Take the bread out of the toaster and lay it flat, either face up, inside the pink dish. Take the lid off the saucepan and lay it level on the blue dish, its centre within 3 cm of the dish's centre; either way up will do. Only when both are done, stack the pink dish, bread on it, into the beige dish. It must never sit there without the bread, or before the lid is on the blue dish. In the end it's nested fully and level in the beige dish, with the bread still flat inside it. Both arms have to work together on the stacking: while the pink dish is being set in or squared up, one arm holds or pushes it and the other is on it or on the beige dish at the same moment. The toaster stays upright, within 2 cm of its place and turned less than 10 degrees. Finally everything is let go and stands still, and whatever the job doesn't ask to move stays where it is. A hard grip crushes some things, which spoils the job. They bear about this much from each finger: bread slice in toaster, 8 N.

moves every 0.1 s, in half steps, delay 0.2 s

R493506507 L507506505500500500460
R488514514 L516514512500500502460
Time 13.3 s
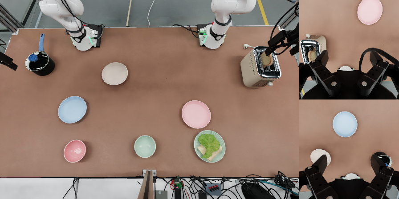C570 R352631332501600502400501510087e359589446 L617620339499600501400499498087e623587451

R473530533500496500500 L536530527499500504460
R459542549 L553542540499502508474
R460536551496494499500 L548536543497504508488
R455538562496494501500 L551538554497504510500
R454542570496492501500 L550540560497504510500
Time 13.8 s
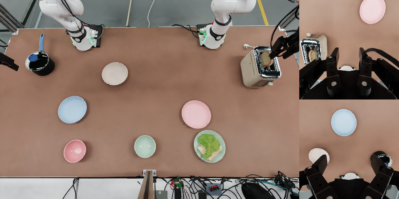C570 R348636335502600504400502509087e358588449 L623625341498600502400498497045e624587454

R449548576495492503500 L551546564496504512500
R461538561495492503500 L535536551495504509500
R461540561495492503500 L537538552494504511500
R457542562493492503500 L539540552494504511500
R450548568493492503500 L548546557496504512500
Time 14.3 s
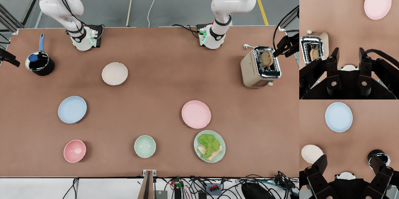C570 R340645346502600504400502506087e357587460 L634633349494600503400494498045e626586464

R460536557496492501500 L536534546495504509500
R459538561496492501500 L536536546495504509500
R457540561495492503500 L538538548495504509500
R450548566493492503500 L547544553494504511500
R462536553493492503500 L534534543495504509500
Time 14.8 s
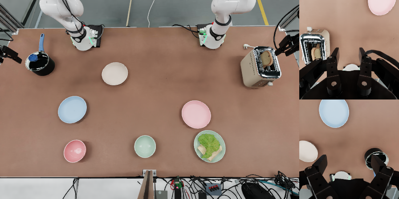C570 R332653355502600504400502503087e357587469 L644642357490599503401490498045e627586471

R462536557493492503500 L536534546494504511500
R459538561493492503500 L538536548492504511500
R452546568495490503500 L545542551492504511500
R462534553495492503500 L533532541493502509500
R462536555493492503500 L532534543493502509500
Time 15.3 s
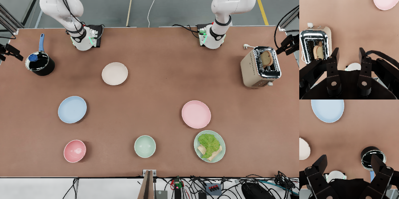C570 R325660363502600504400502501087e357587476 L653649364486599503401486499045e628586475

R460538557493492503500 L534536543493504509500
R454546566493492503500 L544542549494504511500
R464534553493492503500 L533530539495504509500
R464534555493492503500 L537532540493504509500
R462536557493492503500 L539534540493504509500
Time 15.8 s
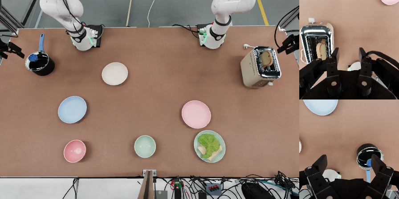C570 R317669372502600503400502498087e357588482 L663657371481598504402481499045e629587479

R454544564493490503500 L546540547493504509500
R465532549493492503500 L533530537493502507500
R464534551493492503500 L535532539493502507500
R462536555493492503500 L539534540493504507500
R455544562495492503500 L548540547493504507500
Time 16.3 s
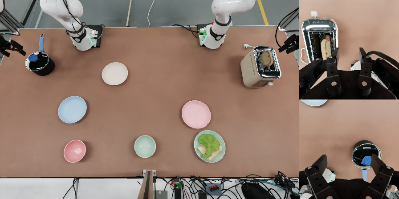C570 R310676381502600503400502495087e357590488 L672665378476597503403476500045e630587480

R467532550495492503500 L537530538493504505500
R466534552493492503500 L541532538495504505500
R464536553493492503500 L545536539495504505500
R457542561493490503500 L555544542497504506500
R467532548493492503500 L546536533497504504500
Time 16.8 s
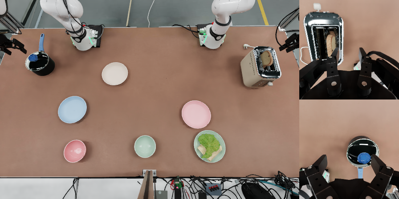C570 R302685391502600503400502492087e357591492 L680672386471596502404471501045e631587481

R467532550493492503500 L546540531497504504500
R464536551493492503500 L548546531499504504500
R457542561493490503500 L554552534499504504500
R454552564493490503500 L546562533
R457556562493492503500 L536568529499504504500
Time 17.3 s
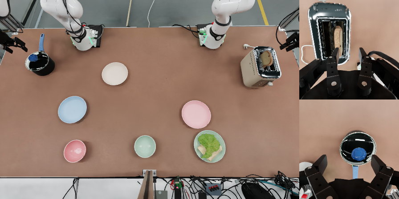C570 R294694401502600503401502489087e358592494 L689681393467594501406467502045e633587479

R464552555493492503500 L523564522
R472556542493492503500 L506562513
R477558531495492503500 L495556503
R482558524495494503500 L490548501
R486544516497494504500 L490532497
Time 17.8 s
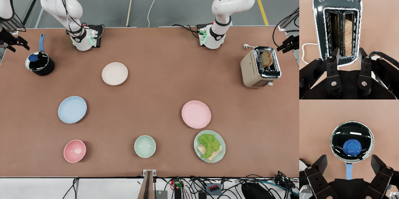C570 R288704409502600501401502486087e357592495 L692691397466594503406466502045e634587476

R488540510 L492522497
R489536507 L495514495
R489534505 L497512493
R489532507 L497510493
R489530505 L497510493
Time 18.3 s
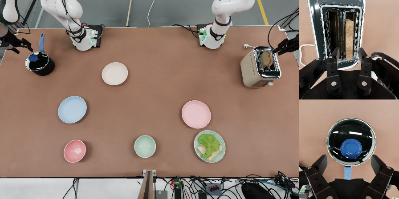C570 R287711411501600500401501485087e356592493 L691696398466594503406466502045e635587475

R491524505 L497508493
R492522503 L497506493
R493522503 L499504494
R493522503 L499504492
R493518503 L499502492
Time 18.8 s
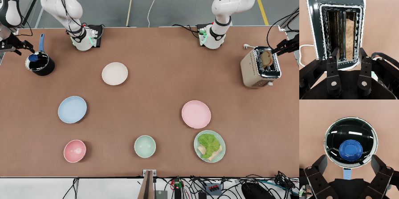C570 R287715411501600500401501485087e355591491 L691697398466594503406466502045e635587475

R494512501 L499502492
R494508501 L499502494
R494504501 L500502498
R494504501
R494504501
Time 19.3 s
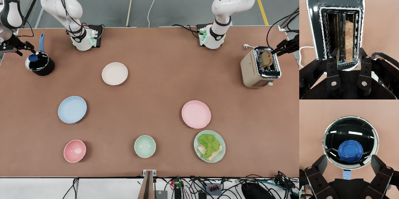C570 R286717411501600500401501485087e354590490 L690697397466594502406466504045e635587475

R496504499
hold
hold
hold
hold
